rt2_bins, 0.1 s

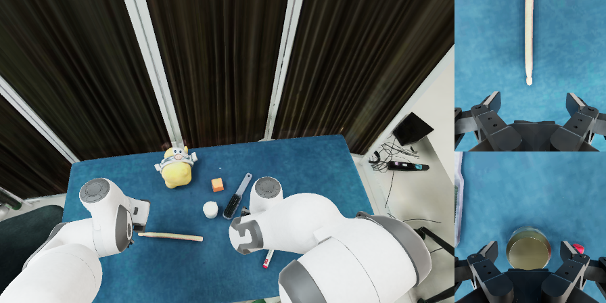R 362 -135 35, -1 -3 -100, -31 -95 3, 82. L 347 293 134, 0 0 -100, -99 15 0, 85. Camera 66 -2 1110, 49 -3 -87, -7 -100 -1

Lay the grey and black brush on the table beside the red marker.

0 134 133 141 128 127 123 9 128 128 128 128 128 128 0
